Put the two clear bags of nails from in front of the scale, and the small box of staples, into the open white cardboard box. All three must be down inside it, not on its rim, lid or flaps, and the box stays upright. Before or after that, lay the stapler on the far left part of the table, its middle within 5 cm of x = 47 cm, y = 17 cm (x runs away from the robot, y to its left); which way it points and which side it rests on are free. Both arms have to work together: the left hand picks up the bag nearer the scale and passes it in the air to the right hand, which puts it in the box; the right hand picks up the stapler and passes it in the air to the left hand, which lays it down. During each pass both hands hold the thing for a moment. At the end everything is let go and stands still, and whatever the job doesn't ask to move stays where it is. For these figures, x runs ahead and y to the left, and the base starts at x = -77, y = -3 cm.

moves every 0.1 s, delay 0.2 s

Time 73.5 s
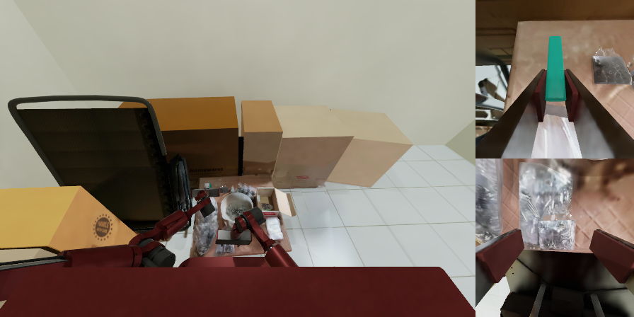C545 R494729320483598507599517503078e560649259 L456730402497578562600500505017e431640290 E500545

R500502500 L500502502
R500502500 L500502501
R500502499 L500502501
R500503499 L500503501
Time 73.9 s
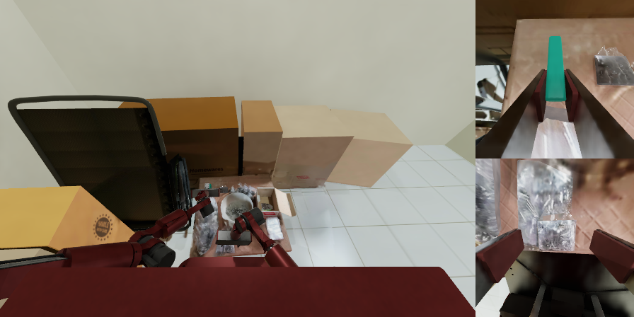C545 R494730320483598507599517503078e560649259 L456731403497578562600500505017e431639292 E500545

R500503500 L500502502
R500502500 L500502502
R500502500 L500502502
R500503500 L500502501
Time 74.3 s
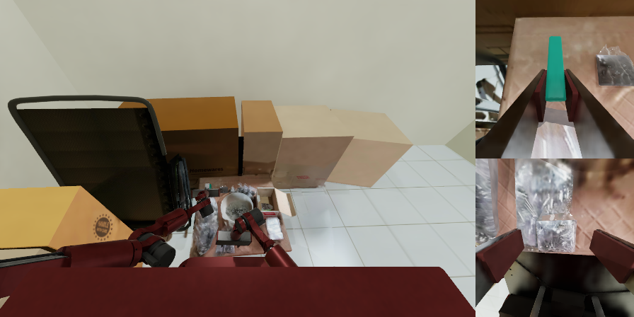C545 R494731320483598507599517503078e560649259 L456732403497578562600500505017e431638293 E500545

L500501501
hold
hold
hold
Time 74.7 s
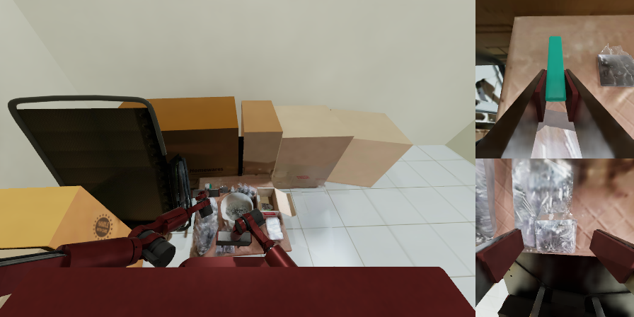C545 R494732320483598507599517503078e560649259 L456733404497578562600500505017e431637295 E500545

hold
L500500500500499500530
L500500500500499500530
L501500500500500500511
hold
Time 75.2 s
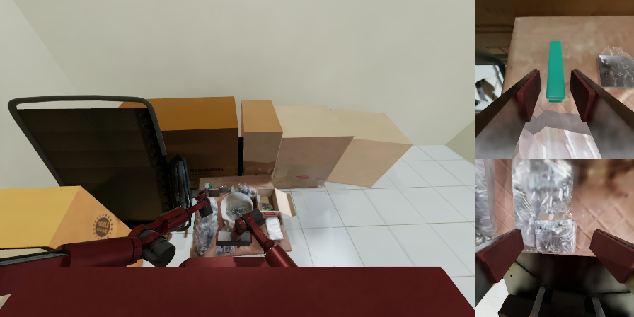C545 R494732320483598507599517503078e560649259 L456733404496578563600500506046e431637294 E500545

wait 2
L500487495
L501473490
L502463484
L503458479
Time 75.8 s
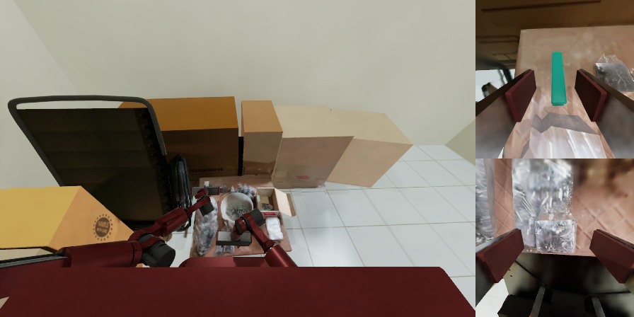C545 R494732320483598507599517503078e560649259 L455725403496577563600502505046e431641288 E500545

L503463482
L502472486
L502486492
L501498498
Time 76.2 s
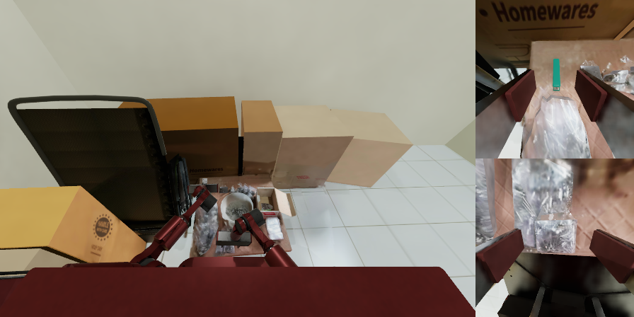C545 R494732320483598507599517503078e560649259 L456711397495577563600501506046e434647277 E500545

hold
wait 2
R500501499500499500493
R499502498500499500493
R499503498500499500494
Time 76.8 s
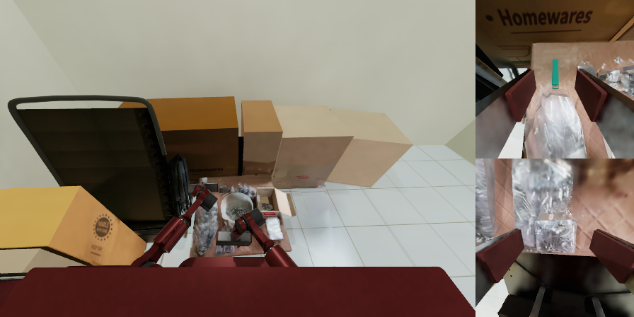C545 R494732320483598507599517503075e560649259 L457708396496577563600501506046e435648275 E500545

R499503499500498500495
R499502499
R499502498500498500500
R498502498
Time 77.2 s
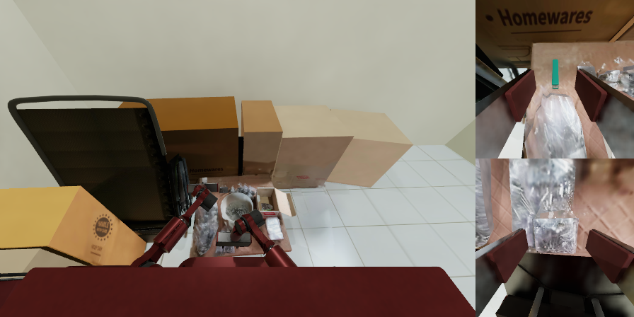C545 R494733319483598506599516504068e560649259 L457708396496577563600501506046e435648275 E500545

R498503499
R499503499500499500500
R500502500
R500503500
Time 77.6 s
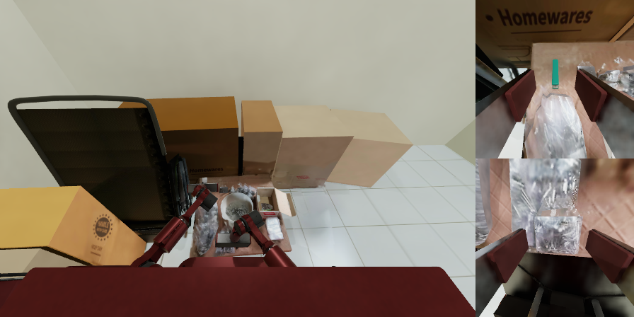C545 R493734319483598506598517505068e560649259 L457708396496577563600501506046e435648275 E500545

R500503500
R500503500
R500503499
R500503499
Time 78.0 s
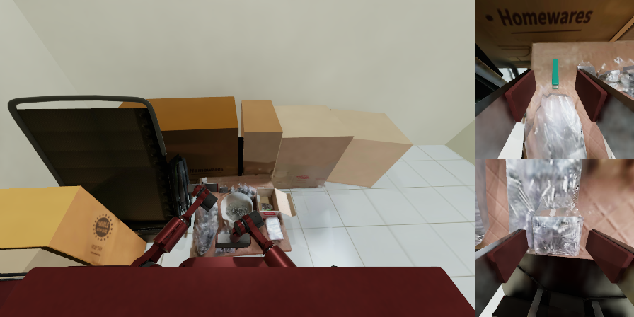C545 R493736319483598506598516506068e560649260 L457708396496577563600501506046e435648275 E500545

R500503500
R500504500
R500503500
R500502500
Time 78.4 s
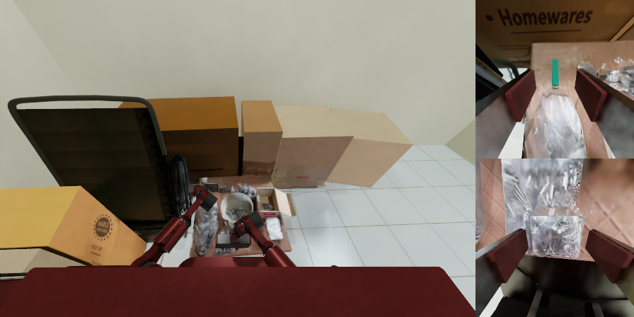C545 R493737318483598506598516506068e560649260 L457708396496577563600501506046e435648275 E500545

R500502501
R500502500
R500500500
R500500500
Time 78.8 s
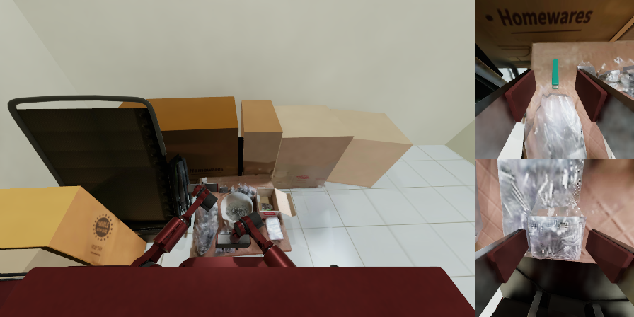C545 R493737319483598506598516506068e560648260 L457708396496577563600501506046e435648275 E500545

hold
hold
R500500500500500500495
R500500500500500500495
R500500500500500500490
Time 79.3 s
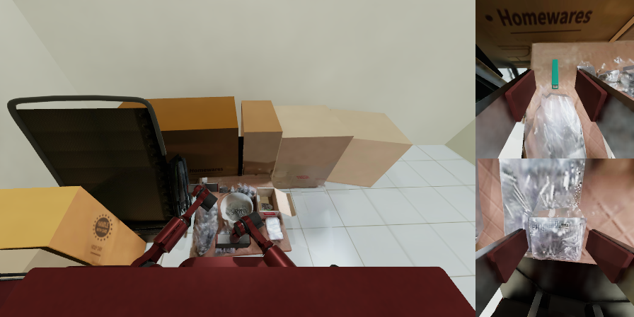C545 R493737319483598506598517506066e560648260 L457708396496577563600501506046e435648275 E500545

R500500500500500500490
R500500500500500500490
R500500500500500500490
R500500500500500500490
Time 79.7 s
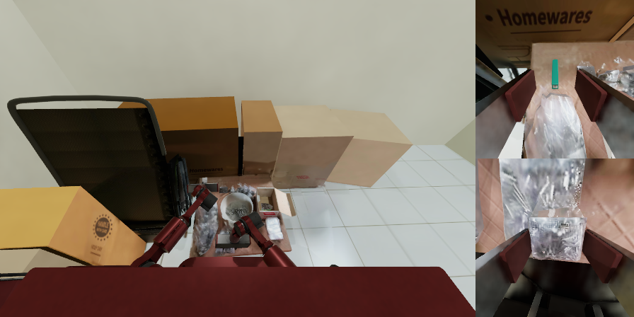C545 R493737319483598506598517506055e560648260 L457708396496577563600501506046e435648275 E500545

R500500500500500500495
R500500500500500500495
R501493501500500500495
R501485501500500500505
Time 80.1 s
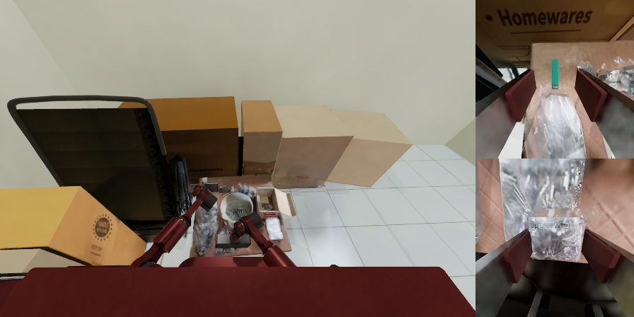C545 R493737319483598506598517506053e560648260 L457708396496577563600501506046e435648275 E500545

R507472507
R513462512500501499500
R522463522501501498500
R529468528501501498500
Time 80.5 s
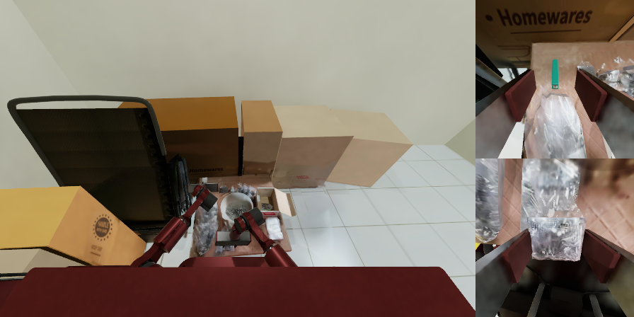C545 R494728320483598506598517506053e561649260 L457708396496577563600501506046e435648275 E500545

R532470531501502497500
R533471532501502497500
R532471532502502497500
R533471532502502497500
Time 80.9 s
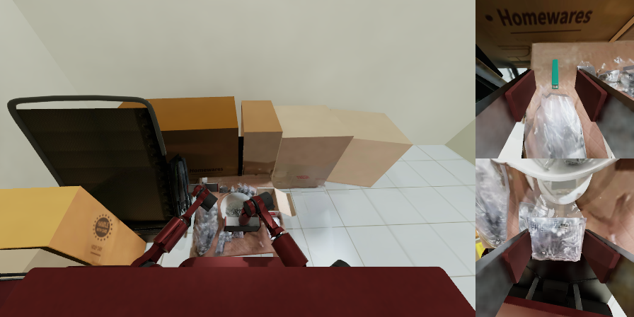C545 R506714332487599507599513505053e565649266 L457708396496577563600501506046e435648275 E500545

R533471532501501497500
R532471533501501497500
R532470533502502497500
R533470533502502497500
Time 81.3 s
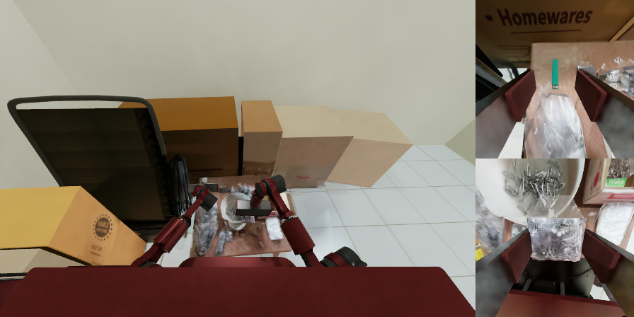C545 R522700347492599510600508503053e571646278 L457708396496577563600501506046e435648275 E500545

R533471532501501497500
R533471532501502497500
R532470532502502498500
R532471532502501498500
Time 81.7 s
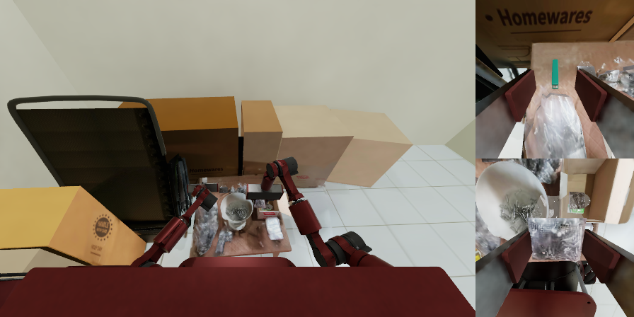C545 R534689359496599512600504501053e575641288 L457708396496577563600501506046e435648275 E500545

R527476527501501497500
R521481521
R511490511
R502497502
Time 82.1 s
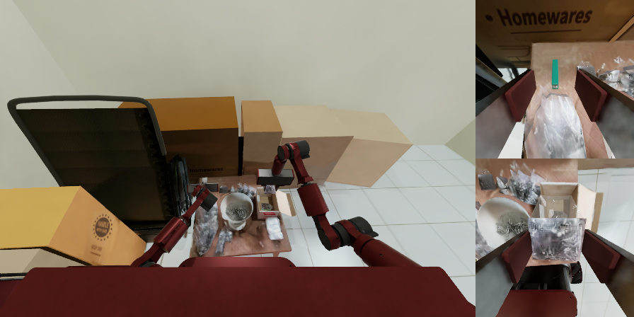C545 R547677373500599514600500499053e581635298 L457708396496577563600501506046e435648275 E500545

R500500500
hold
hold
R499506501e500502498
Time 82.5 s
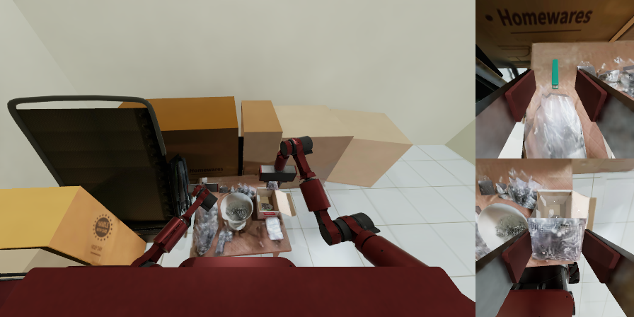C545 R549675374501599514600500498053e582634300 L457708396496577563600501506046e435648275 E500545

R498522506e499503497
R497541510e499504495
R496557509e499505494
R497567507e499506493
R500573502e499507492
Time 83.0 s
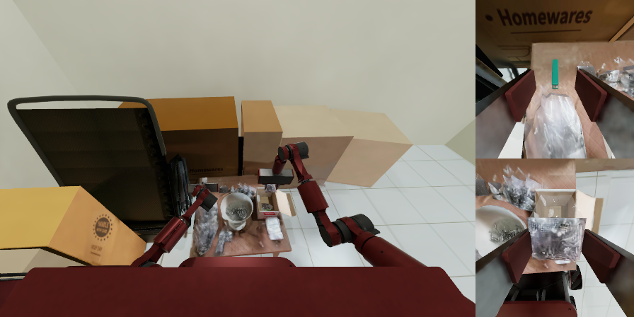C545 R548688377500599514600500498053e582635299 L457708396496577563600501506046e435648275 E500545

R502572495e499507492
R504564490e499506493
R504549491e500505494
R503530493501501500500e500504496
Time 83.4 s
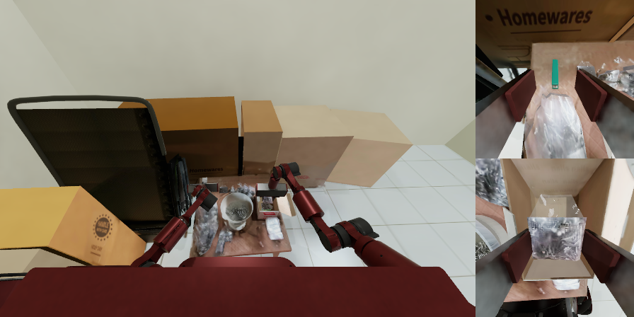C545 R549718377501599514600500498053e581637296 L457708396496577563600501506046e435648275 E500545

R501511497e500503497
R500502499
hold
hold
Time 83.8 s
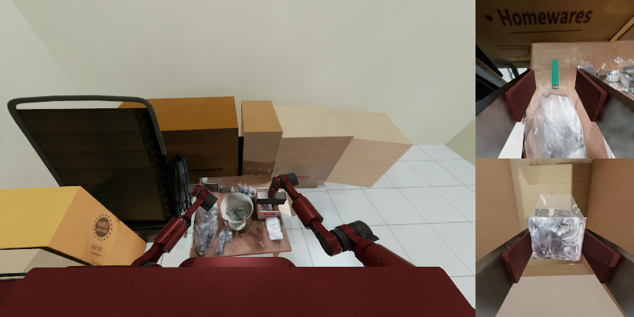C545 R549729375501599514600500498053e581638295 L457708396496577563600501506046e435648275 E500545

hold
R500500500500500500514
R500500500500500500511
hold
hold
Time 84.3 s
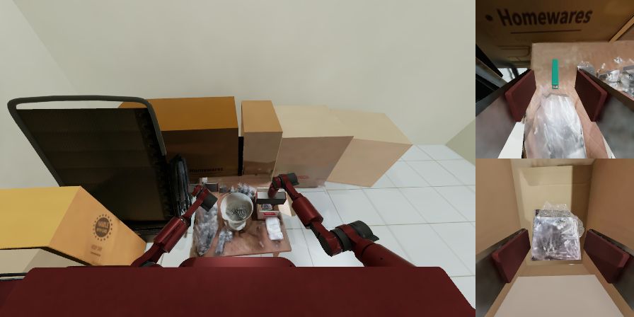C545 R549729375501599515600500498064e581638295 L457708396496577563600501506046e435648275 E500545

hold
hold
R500486500
R500472500
R501460500
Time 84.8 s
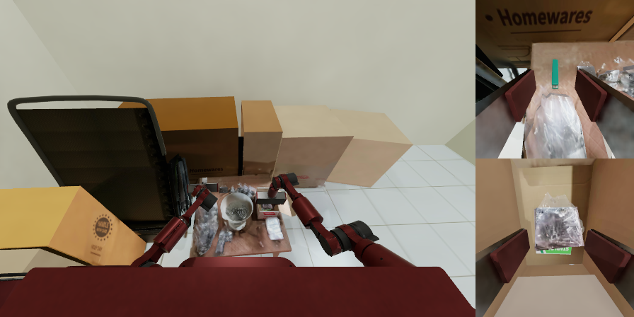C545 R549728375500599515600500498064e581639294 L457708396496577563600501506046e435648275 E500545

R500451500
R500458500
R500467500
R500483501
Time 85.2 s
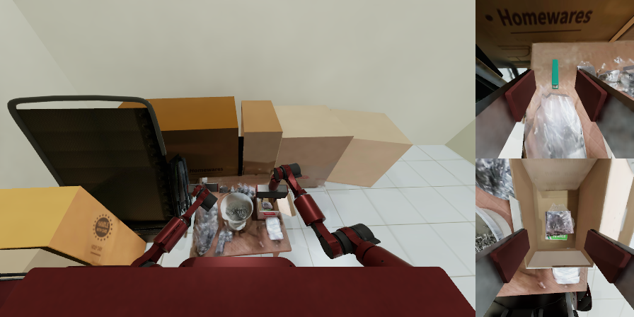C545 R548708374500599515600500499064e582640293 L457708396496577563600501506046e435648275 E500545

R500497500
hold
hold
hold
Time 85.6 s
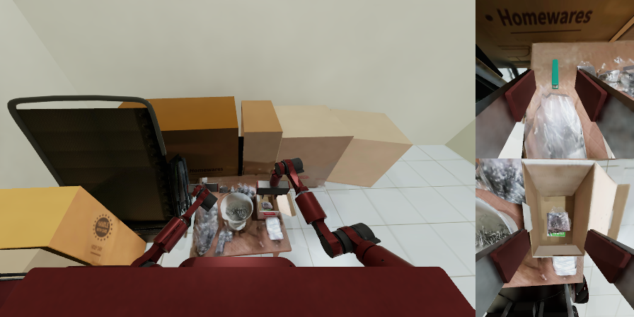C545 R548704374500599515600500499064e582639294 L457708396496577563600501506046e435648275 E500545

hold
hold
hold
hold
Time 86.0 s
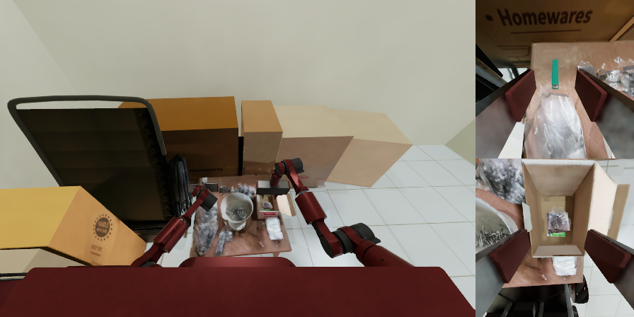C545 R548704374500599515600500499064e582639294 L457708396496577563600501506046e435648275 E500545

hold
hold
hold
hold
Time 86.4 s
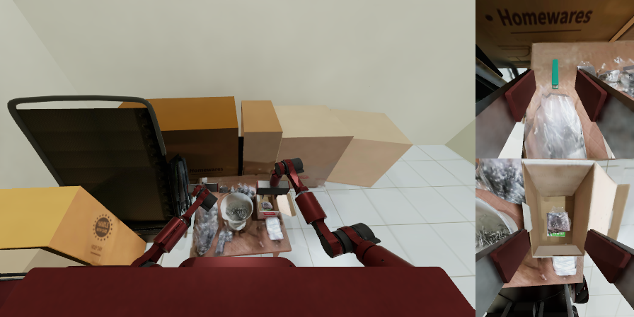C545 R548704374500599515600500499064e582639294 L457708396496577563600501506046e435648275 E500545

hold
hold
hold
hold
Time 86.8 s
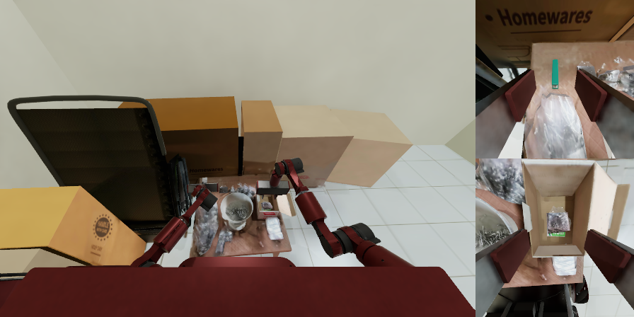C545 R548704374500599515600500499064e582639294 L457708396496577563600501506046e435648275 E500545

done
